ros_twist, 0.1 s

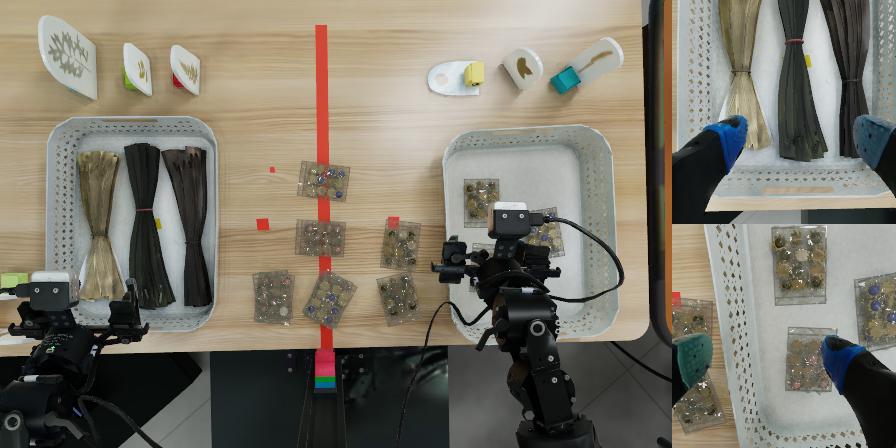R 268 -235 109, 40 -4 -92, -6 -100 2, 69. L 226 295 153, 57 -2 -82, -2 -100 1, 69. Camera 302 -13 855, 0 -1 -100, -3 -100 1

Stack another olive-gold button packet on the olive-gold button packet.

right_twist: {linear: {x: -0.029, y: 0.148, z: -0.004}, angular: {x: -0.03, y: -0.07, z: -0.24}}
right_gripper: {position: 0.070}
left_twist: {linear: {x: 0.000, y: 0.000, z: 0.000}, angular: {x: 0.00, y: 0.00, z: 0.00}}
left_gripper: {position: 0.070}
